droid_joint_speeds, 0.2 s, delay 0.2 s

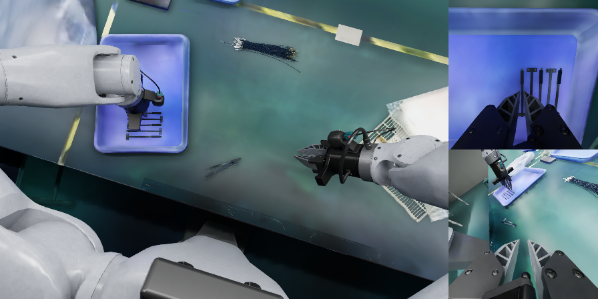R joints -146 67 82 -113 110 -30 34, 294 -124 123, 0 71 -70, 87 -35 -35, 14. L joints -14 -31 59 -107 -48 37 -23, 306 293 16, 0 -1 -100, -96 -29 0, 6. Camera 146 15 855, 15 4 -99, 29 -96 0

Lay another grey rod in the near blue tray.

[0.00, 0.00, 0.00, 0.00, 0.00, 0.00, 0.00, 0.83, -0.25, 0.10, 0.06, -0.14, 0.07, 0.10, -0.16, 0.93]
